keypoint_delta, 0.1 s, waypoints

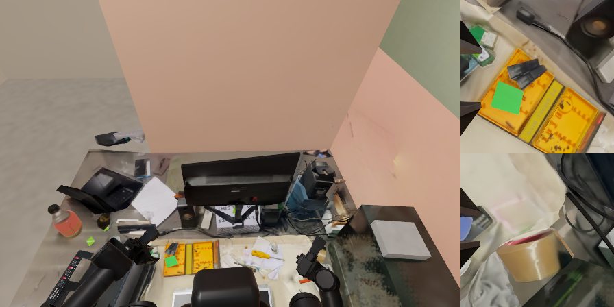R 386 1192 382, 27 91 32, 77 0 -63, 27. L -340 1117 388, 29 92 25, 64 0 -77, 54. Camera 1253, 1 73 68, 100 -2 0

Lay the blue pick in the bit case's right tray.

R457495502503502484463504521 L501500500501500497495500503
